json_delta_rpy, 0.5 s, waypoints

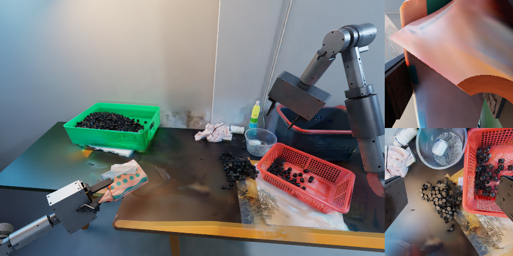R 652 -321 266, 38 3 -92, -63 -72 -29, 78. L 490 268 96, 68 -73 -1, -1 1 -100, 45. Base. Camera 80 0 606, 83 0 -55, 0 -100 0

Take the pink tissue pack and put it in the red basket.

{"right": {"position": {"x": 0.2, "y": -0.1, "z": 0.7}, "rotation": {"roll": 0.1, "pitch": 0.2, "yaw": 0.5}, "grip": 1.00}, "left": {"position": {"x": 8.4, "y": -9.1, "z": 25.6}, "rotation": {"roll": -0.2, "pitch": -0.8, "yaw": 0.1}, "grip": 0.50}}
